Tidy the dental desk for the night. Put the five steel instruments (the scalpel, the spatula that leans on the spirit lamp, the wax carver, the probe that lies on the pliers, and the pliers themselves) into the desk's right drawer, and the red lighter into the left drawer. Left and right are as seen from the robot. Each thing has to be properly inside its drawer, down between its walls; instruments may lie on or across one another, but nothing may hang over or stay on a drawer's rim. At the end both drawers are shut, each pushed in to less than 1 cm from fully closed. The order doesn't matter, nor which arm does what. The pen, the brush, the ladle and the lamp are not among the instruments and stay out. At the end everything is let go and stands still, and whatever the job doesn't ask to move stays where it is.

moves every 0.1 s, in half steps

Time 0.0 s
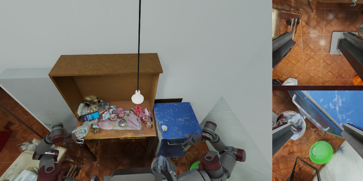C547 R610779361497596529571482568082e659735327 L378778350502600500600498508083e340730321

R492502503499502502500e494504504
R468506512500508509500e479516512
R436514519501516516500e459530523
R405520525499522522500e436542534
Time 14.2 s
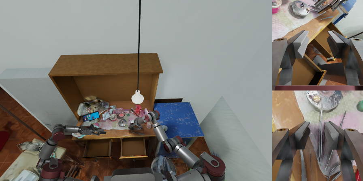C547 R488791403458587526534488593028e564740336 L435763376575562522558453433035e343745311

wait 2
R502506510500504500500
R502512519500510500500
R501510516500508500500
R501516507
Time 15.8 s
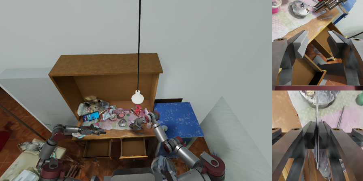C547 R490791404460587528539489591005e565741335 L435763376575562522558453433035e343745311

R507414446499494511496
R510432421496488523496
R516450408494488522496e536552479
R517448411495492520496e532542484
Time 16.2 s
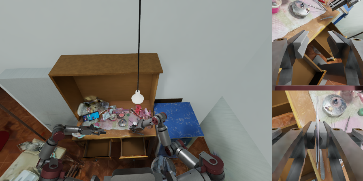C547 R491775388445581523533495594003e567747332 L435763376575562522558453433035e343745311

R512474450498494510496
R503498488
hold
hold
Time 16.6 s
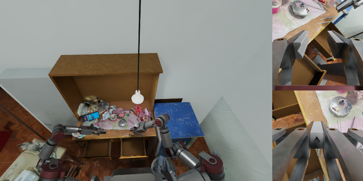C547 R492773384443579521532497595000e569749331 L435763376575562522558453433035e343745311

hold
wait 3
R500500500500500500527
R500500500500500500527
R500500500500500500520
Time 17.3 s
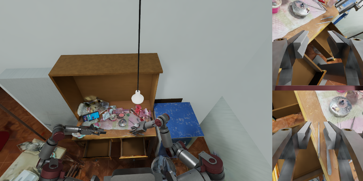C547 R492773384443579521532497595025e569749331 L435763376575562522558453433035e343745311

hold
hold
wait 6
R497506503e497498501
R490520508497498497500e493490506
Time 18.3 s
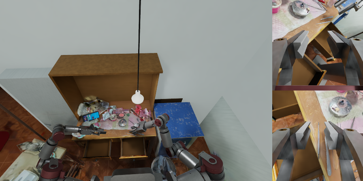C547 R491775384443580521531498595026e569749331 L435763376575562522558453433035e343745311

R484538515493496490500e486480511
R478552519493494486500e483474514
R477562516493492486500e481472513
R482566510494490484500e482472511
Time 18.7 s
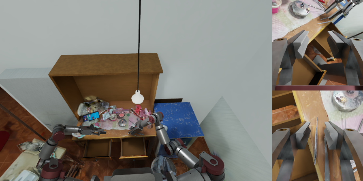C547 R488787388451586513526500597026e566744334 L435763376575562522558453433035e343745311

R488562503494492484500e482472511
R493548501495494487500e485478509
R496530498497494492500e491486505
R498510499e497496501
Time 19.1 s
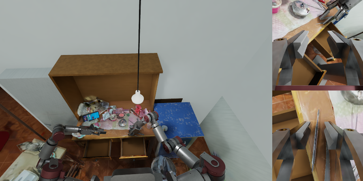C547 R487796388458590508522501598026e563740335 L435763376575562522558453433035e343745311

hold
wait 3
R500502500
R501502498
R501504498
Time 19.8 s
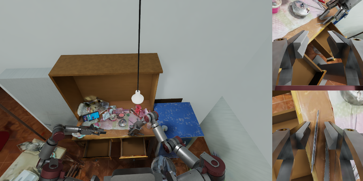C547 R487796388458590509522501598026e563740335 L435763376575562522558453433035e343745311

R501504498502498501500
R502504496
R501506498
R500506500
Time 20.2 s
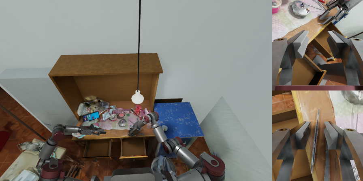C547 R487797388457590509521500598026e564741335 L435763376575562522558453433035e343745311

R500506500
R501506498
Re510502507
R500504500e509502509
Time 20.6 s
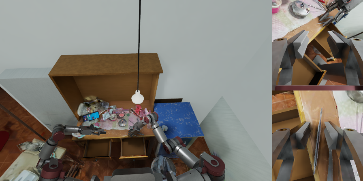C547 R486798387457590509520500598026e564741335 L435763376575562522558453433035e343745311

R503504503
R500504500
R500506500
hold
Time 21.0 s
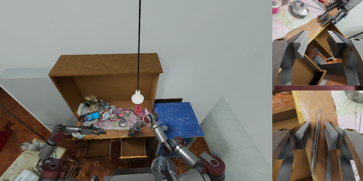C547 R486799387457590509521500598026e565742335 L435763376575562522558453433035e343745311

R500504500
R500504500
R500506500
R500506500
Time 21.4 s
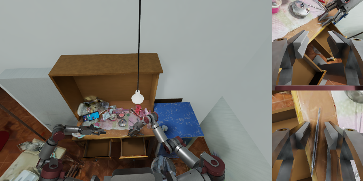C547 R486799387457590509520500598027e565742335 L435763376575562522558453433035e343745311

R500500500
hold
hold
hold
R500502500500500500474
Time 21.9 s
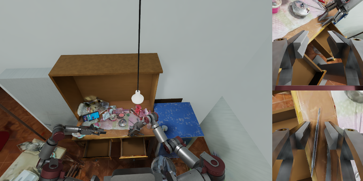C547 R486799388457590509520500598021e565742335 L435763376575562522558453433035e343745311

R500502500500500500474
R504500502500500500486
hold
R504498500
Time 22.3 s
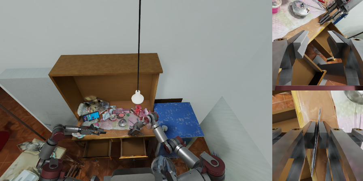C547 R486799387457590509520500598005e565741335 L435763376575562522558453433035e343745311

hold
R502460490
R505420480
R506422454502486510496
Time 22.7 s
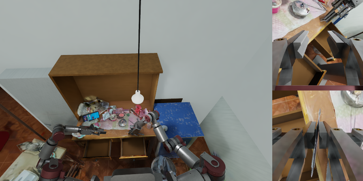C547 R487788384456589508518500598005e565741336 L435763376575562522558453433035e343745311

R506436428503474521496
R509474451499486513496
R506500487
hold
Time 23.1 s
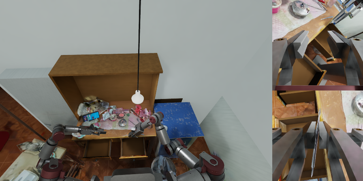C547 R488783376449586504509501600005e567746332 L435763376575562522558453433035e343745311

hold
R501548483502494496496e511522485
R508654435503482488496e535570452
R517728380499474484496e556598420
R523690378495478487496e548578428
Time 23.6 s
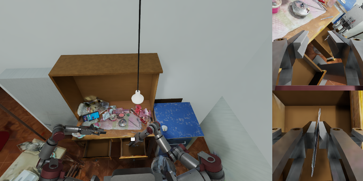C547 R490814360455589499495499600005e573757324 L435763376575562522558453433035e343745311

R516586437494490493496e523534464
R505518485
hold
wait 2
R500508500
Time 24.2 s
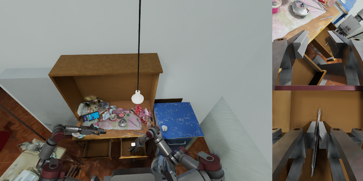C547 R491821355457590496493501600005e576761320 L435763376575562522558453433035e343745311

R502514501502502501496
R502508501502502501517
R501504498500500500517
R500500500500500500513
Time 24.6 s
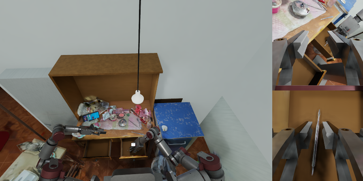C547 R491821356456590497493500600020e576762319 L435763376575562522558453433035e343745311

hold
hold
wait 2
R500454500500500500506
R500408500500500500506
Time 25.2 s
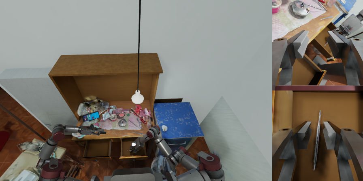C547 R492816355457590497494501600024e575760321 L435763376575562522558453433035e343745311

R499392506
R502392510501502498500e483458552
R517404534500512491500e483444562
R533416561500520485500
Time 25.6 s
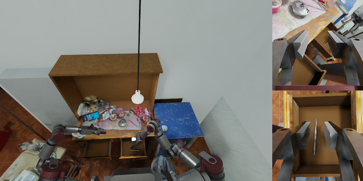C547 R494795360461592498501502600026e571751331 L435763376575562522558453433035e343745311

R542426576499524482500
R545434580500526480500
R526460549501516487500
R504484515
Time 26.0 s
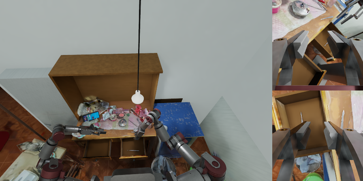C547 R501784372471596503515501599026e568739340 L435763376575562522558453433035e343745311

hold
hold
hold
R509512524500504500500e503502499
R533542572500510496500e506502501
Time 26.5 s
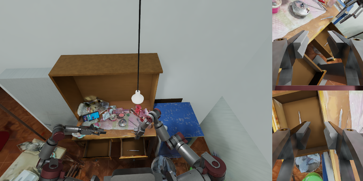C547 R503787376472596504517501599026e568739341 L435763376575562522558453433035e343745311

R558570595498512490500e509498504
R554562569497510492500e507500503
R527528528499506497500e504502500
R505504504
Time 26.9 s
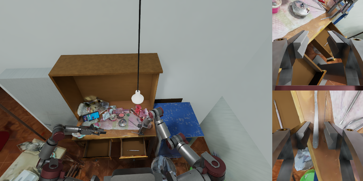C547 R512796388476597505522501597026e569739341 L435763376575562522558453433035e343745311

hold
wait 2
R498502499
R497502497498502499500
R497502497
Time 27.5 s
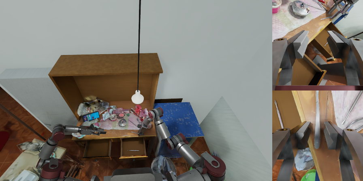C547 R511797388477597504523502597026e569739341 L435763376575562522558453433035e343745311

R496502498
R498502499501502498500
R499502497
R498504499
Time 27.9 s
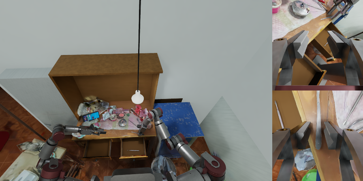C547 R511797387477597504524502597026e568739341 L435763376575562522558453433035e343745311

R500506500
R500504500
hold
R500504500
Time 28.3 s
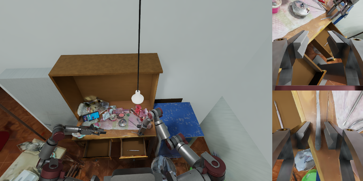C547 R511797387477597504524501597026e569739340 L435763376575562522558453433035e343745311

R500506500
R500506500
R500504500
hold
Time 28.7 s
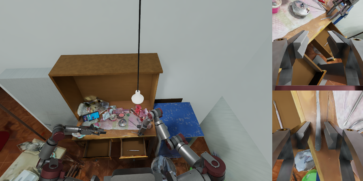C547 R511798387477597504524501597026e569739340 L435763376575562522558453433035e343745311

R500504500
R500506500
R500506500
R500504500
hold
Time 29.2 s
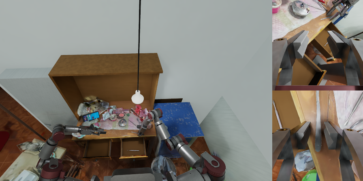C547 R511799387477597504524502597026e569740340 L435763376575562522558453433035e343745311

R500504500
R500506500
R500500500
R500500500
hold
R501500498
R503498499
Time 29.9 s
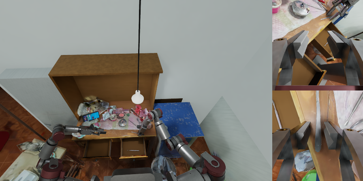C547 R511799387477597504524501597026e569740340 L435763376575562522558453433035e343745311

hold
R500500500500500500484
R500500500500500500484
R500500500500500500490
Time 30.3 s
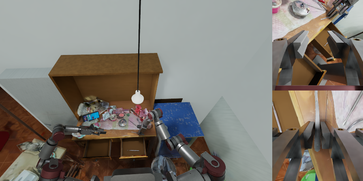C547 R511799388477597505524500597012e569740340 L435763376575562522558453433035e343745311

hold
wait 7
R498466495
R496432489501500503500
R484430473504502515500
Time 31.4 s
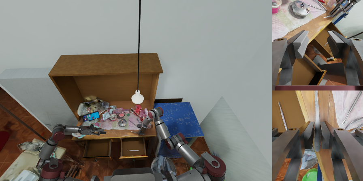C547 R510791386475597505525501597011e568739340 L435763376575562522558453433035e343745311

R476444452506506525500
R477458439508506526500
R476462436506504525500
R485480460502502514500
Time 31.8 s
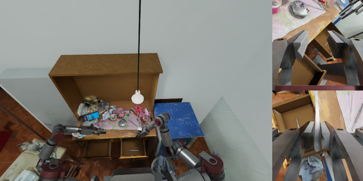C547 R505781374459590511528501596011e569748332 L435763376575562522558453433035e343745311

R497498488
hold
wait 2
R495522496499500497500e501506494
R483576484498502490500e504524477
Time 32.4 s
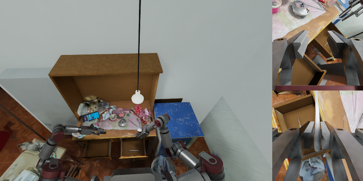C547 R504785373459591511529501596011e570750330 L435763376575562522558453433035e343745311

R477634463494502484500e509540460
R482664443493500481500e513546449
R489656438495500482500e513542451
R496606452497498488500e509526467
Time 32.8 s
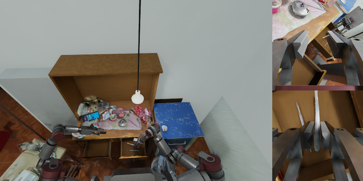C547 R501815363471595508530501595011e572758321 L435763376575562522558453433035e343745311

R501542478e504510486
R500508496
hold
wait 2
R500504500
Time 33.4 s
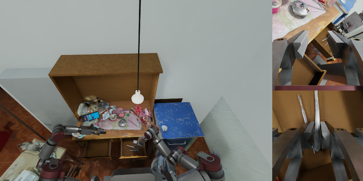C547 R501819361472596508529501596011e572759320 L435763376575562522558453433035e343745311

R502510501
R502508501497500501517
R500502500497500501517
R500500500500500500511
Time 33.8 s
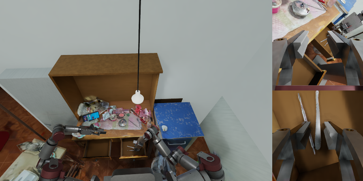C547 R500820361472596507529502596026e572759320 L435763376575562522558453433035e343745311

hold
hold
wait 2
R500466500
R500434500
